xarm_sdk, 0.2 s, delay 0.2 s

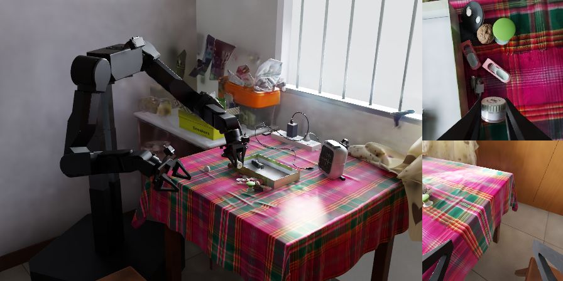R 440 -331 99, 92 -1 -39, -2 -100 -3, 99. L 557 -32 70, 35 -26 -90, -61 -79 -1, 27. Camera 1045 -1661 792, -33 88 -34, 94 35 0
right.set_servo_cartesian([440.2, -331.0, 99.0, -176.0, -67.2, -4.8])
right.set_gripper_position(843)
left.set_servo_cartesian([557.3, -31.6, 69.8, -179.6, -25.7, -37.8])
left.set_gripper_position(227)

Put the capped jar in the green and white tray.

right.set_servo_cartesian([440.1, -330.9, 98.9, -176.0, -67.1, -4.8])
left.set_servo_cartesian([589.4, 16.9, 69.8, -179.6, -25.8, -31.6])
left.set_gripper_position(0)
